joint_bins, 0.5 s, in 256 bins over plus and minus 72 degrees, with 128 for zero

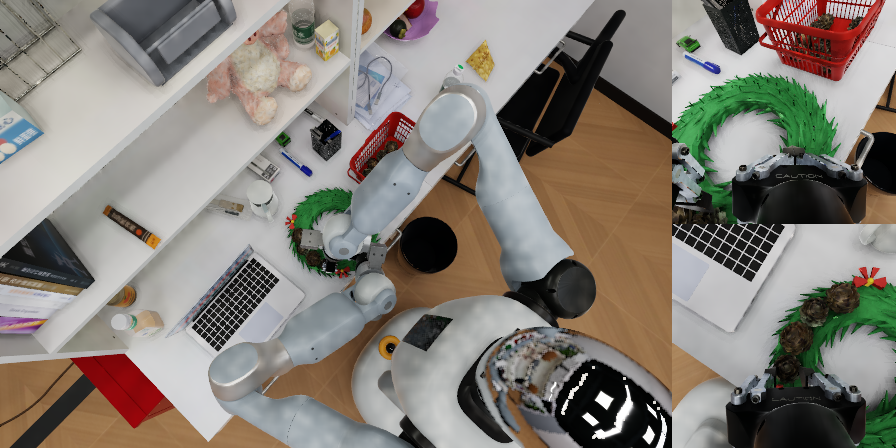R joints -137 -76 71 108 148 -22 29, 379 -14 63, 8 13 -99, 58 -81 -6, 30. L joints 0 -72 83 -113 -93 21 -59, 362 -136 39, 48 -40 -78, -77 -61 -16, 0. Camera 223 118 1227, 18 -20 -96, -73 -68 0

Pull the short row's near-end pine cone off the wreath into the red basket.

134 133 133 131 132 121 132 46 128 128 128 128 128 128 128 0
